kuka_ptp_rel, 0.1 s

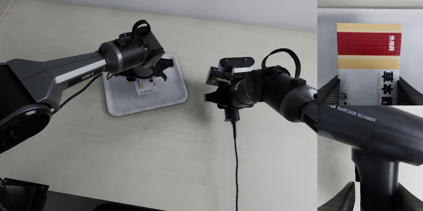R joints 27 106 -62 -2 33 9, 367 -187 70, 29 5 -95, 22 -98 2, 44. L joints -39 127 -98 17 58 -68, 412 73 66, 29 15 -95, 39 -92 -3, 54. Camera 76 -38 615, 40 7 -91, 18 -98 0

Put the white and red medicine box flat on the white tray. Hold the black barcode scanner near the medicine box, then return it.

R: PTP_REL {A1 -2.06, A2 -0.85, A3 1.38, A4 0.73, A5 -0.42, A6 -1.81}
R: GRIP(40.4)
L: PTP_REL {A1 -0.04, A2 0.30, A3 0.17, A4 0.10, A5 -0.43, A6 -0.20}
L: GRIP(51.0)
